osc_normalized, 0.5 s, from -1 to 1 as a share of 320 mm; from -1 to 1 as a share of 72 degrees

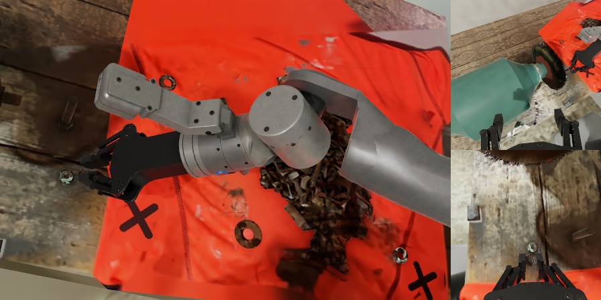R 389 160 49, -2 64 -77, 100 2 -1, 15. L 256 433 298, 75 -32 -58, -38 -92 2, 72. Camera 76 237 727, 48 -30 -83, 9 -92 38

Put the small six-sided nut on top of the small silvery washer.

[0.002, 0.046, -0.034, -0.007, -0.002, 0.047, 0.69, 0.000, 0.000, 0.000, 0.000, 0.000, 0.000, -1.00]
